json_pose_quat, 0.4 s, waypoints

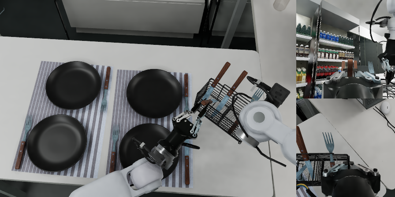R 550 -276 174, 35 -26 -90, -59 -81 0, 3. L 572 -106 227, 78 -58 24, -60 -80 3, 14. Camera 147 31 1102, 43 4 -90, 9 -100 0
{"right": {"position": [0.550, -0.276, 0.174], "rotation": [0.070, 0.928, -0.300, 0.211], "gripper": 0.003}, "left": {"position": [0.572, -0.106, 0.227], "rotation": [0.257, 0.589, -0.185, 0.744], "gripper": 0.014}}

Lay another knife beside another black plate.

{"right": {"gripper": 0.000}, "left": {"position": [0.563, -0.099, 0.246], "rotation": [0.256, 0.590, -0.187, 0.743], "gripper": 0.000}}
